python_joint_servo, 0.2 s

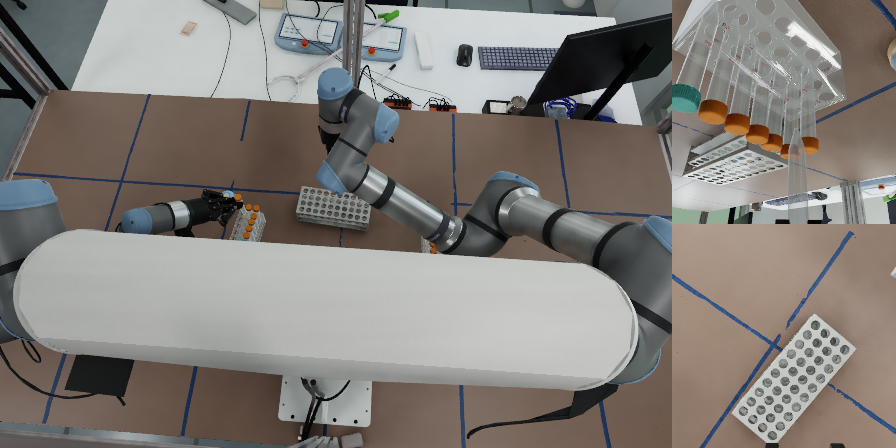R joints 43 -19 86 -121 118 112, 526 19 342, 0 0 -100, -83 -57 0, 36. L joints -35 -86 -104 -175 -92 -209, 442 311 204, 53 -65 -55, 76 65 -3, 15. Camera -151 -27 1394, 42 3 -91, 7 -100 0
right.servo_j([0.753, -0.331, 1.504, -2.114, 2.066, 1.950])
right.gripper.move(0.036)
left.servo_j([-0.613, -1.504, -1.822, -3.061, -1.599, -3.645])
left.gripper.move(0.015)

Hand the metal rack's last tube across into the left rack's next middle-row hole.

right.servo_j([0.782, -0.354, 1.545, -2.144, 2.083, 1.924])
left.servo_j([-0.584, -1.524, -1.762, -3.103, -1.570, -3.644])
left.gripper.move(0.000)
